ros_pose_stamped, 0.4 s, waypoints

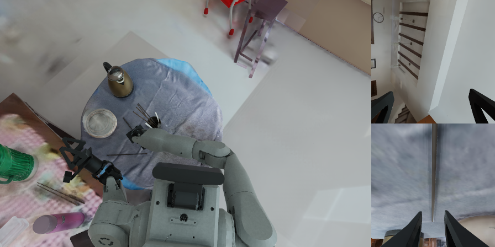R 467 339 50, 31 32 -89, -69 72 1, 27. L 232 436 619, 37 66 66, -52 -44 73, 89. Camera 70 9 1403, 34 2 -94, 10 -100 2
right_pose: {position: {x: 0.4666, y: 0.3390, z: 0.0504}, orientation: {x: -0.362, y: 0.904, z: 0.091, w: 0.210}}
right_gripper: {position: 0.0271}
left_pose: {position: {x: 0.2323, y: 0.4358, z: 0.6193}, orientation: {x: 0.058, y: 0.411, z: 0.847, w: 0.332}}
left_gripper: {position: 0.0890}

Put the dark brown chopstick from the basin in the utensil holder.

right_pose: {position: {x: 0.4695, y: 0.3422, z: 0.0138}, orientation: {x: -0.358, y: 0.906, z: 0.089, w: 0.208}}
right_gripper: {position: 0.0276}
left_pose: {position: {x: 0.2323, y: 0.4357, z: 0.6194}, orientation: {x: 0.057, y: 0.410, z: 0.847, w: 0.332}}
